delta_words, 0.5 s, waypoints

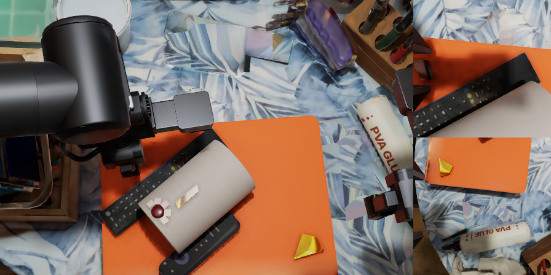R 245 770 113, 0 100 0, 98 0 18, 62. L -118 911 212, 0 100 0, 19 0 -98, 39. Camera 998, 0 97 25, 100 0 0

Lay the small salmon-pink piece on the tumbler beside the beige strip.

R left 1 up 1 open 1 L right 2 down 14 near 2 tipaway 0 close 1
